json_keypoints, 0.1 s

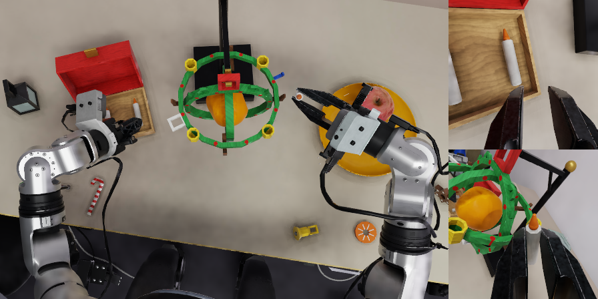R 370 -84 258, 39 91 -12, 81 -27 52, 10. L 338 198 57, 62 -30 -72, 18 -85 50, 20. Camera 136 -17 828, 23 5 -97, 19 -98 0
{"right": {"points": [323.6, -193.5, 272.2, 358.0, -79.7, 249.7, 382.6, -88.0, 265.6]}, "left": {"points": [263.3, 233.7, 143.8, 341.6, 181.0, 67.0, 334.3, 215.0, 46.8]}}

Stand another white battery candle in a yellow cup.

{"right": {"points": [345.8, -181.2, 287.4, 386.3, -69.6, 266.9, 403.8, -76.5, 273.7]}, "left": {"points": [268.5, 236.4, 153.3, 344.5, 205.8, 63.5, 333.1, 241.8, 50.4]}}
